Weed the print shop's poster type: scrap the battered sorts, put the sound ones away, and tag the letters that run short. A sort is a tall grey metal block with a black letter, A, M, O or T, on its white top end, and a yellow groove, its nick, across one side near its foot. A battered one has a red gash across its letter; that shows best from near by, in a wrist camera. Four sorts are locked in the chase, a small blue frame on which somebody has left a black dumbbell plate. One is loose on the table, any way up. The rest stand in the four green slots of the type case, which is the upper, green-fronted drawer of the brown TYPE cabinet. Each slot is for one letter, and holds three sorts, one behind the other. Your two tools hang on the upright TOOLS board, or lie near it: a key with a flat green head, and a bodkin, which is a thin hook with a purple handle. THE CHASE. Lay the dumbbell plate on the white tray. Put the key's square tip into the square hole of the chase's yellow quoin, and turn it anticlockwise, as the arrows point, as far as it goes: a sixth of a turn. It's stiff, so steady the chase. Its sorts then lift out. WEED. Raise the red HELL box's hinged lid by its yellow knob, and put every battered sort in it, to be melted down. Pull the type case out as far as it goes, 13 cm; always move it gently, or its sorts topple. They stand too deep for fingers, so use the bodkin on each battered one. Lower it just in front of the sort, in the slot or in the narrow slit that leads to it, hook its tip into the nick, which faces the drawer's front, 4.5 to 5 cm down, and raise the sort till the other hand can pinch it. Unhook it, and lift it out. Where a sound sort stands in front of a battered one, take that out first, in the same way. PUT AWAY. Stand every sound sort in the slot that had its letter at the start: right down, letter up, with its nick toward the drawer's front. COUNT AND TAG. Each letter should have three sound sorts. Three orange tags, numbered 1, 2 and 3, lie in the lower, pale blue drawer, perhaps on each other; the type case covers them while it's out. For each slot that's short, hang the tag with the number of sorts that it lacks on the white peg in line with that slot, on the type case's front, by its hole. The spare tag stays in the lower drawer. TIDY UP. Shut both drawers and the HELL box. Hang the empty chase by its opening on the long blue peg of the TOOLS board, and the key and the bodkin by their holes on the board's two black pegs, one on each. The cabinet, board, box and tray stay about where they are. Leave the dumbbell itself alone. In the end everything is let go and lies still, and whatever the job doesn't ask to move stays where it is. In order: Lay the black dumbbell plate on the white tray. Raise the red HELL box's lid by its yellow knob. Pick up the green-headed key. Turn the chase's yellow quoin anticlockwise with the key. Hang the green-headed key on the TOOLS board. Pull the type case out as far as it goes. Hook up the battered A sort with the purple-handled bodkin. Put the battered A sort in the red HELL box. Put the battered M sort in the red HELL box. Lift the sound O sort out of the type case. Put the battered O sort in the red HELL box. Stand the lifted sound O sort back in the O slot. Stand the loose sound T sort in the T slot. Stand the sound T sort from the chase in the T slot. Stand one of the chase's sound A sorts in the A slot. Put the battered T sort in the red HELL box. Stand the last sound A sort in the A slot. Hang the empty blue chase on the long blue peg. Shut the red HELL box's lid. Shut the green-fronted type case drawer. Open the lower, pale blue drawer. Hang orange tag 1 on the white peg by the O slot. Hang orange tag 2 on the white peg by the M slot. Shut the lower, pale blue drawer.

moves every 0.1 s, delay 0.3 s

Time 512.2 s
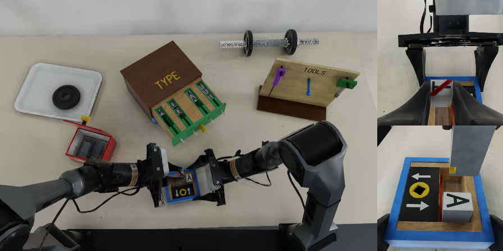C568 R509714291420558482479500598088 L500692294575563519520505402022

R507511499501499495490 L462485513515484509490
R507511500501499495490 L474490509509489506490
R508511500501500496490 L476492508506489506490
R508511500501500495490 L475490508505488505490
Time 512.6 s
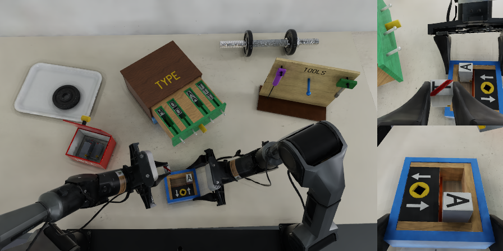C568 R509714291420558482479500598088 L489687298564564542534525409022

R507511499501499495490 L477491507504490505490
R507511499501499495490 L482494505502492504490
R507511499501499495490 L488496503501494503490
R507511499501499496490 L490496502501495502490
